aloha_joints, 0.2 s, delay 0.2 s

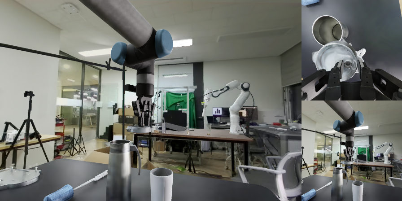R joints -197 -70 85 -104 -90 -96, 633 -51 308, -2 1 -100, 98 -19 -2, 29. Camera 91 -325 350, 91 41 8, 41 -91 1
[-3.435, -1.214, 1.485, -1.820, -1.568, -1.668, 0.34]

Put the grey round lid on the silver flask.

[-3.361, -1.251, 1.557, -1.862, -1.567, -1.594, 0.00]
